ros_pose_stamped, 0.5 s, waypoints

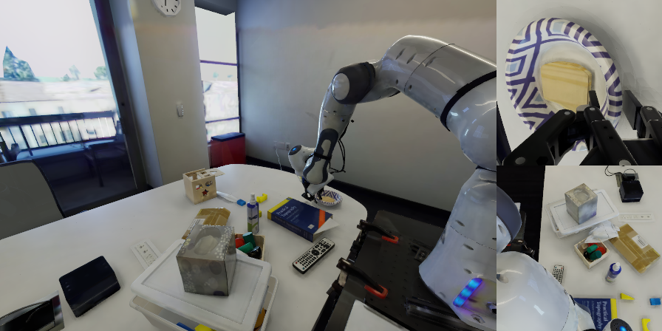R 471 -427 32, -23 -44 -87, 41 77 -49, 31. Camera 148 523 591, 60 -71 -36, -77 -64 -2
pose: {position: {x: 0.4712, y: -0.4269, z: 0.0319}, orientation: {x: -0.236, y: -0.938, z: 0.248, w: 0.063}}
gripper: {position: 0.0305}

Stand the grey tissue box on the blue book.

pose: {position: {x: 0.4926, y: -0.3287, z: 0.1265}, orientation: {x: -0.182, y: -0.955, z: 0.227, w: 0.055}}
gripper: {position: 0.0302}
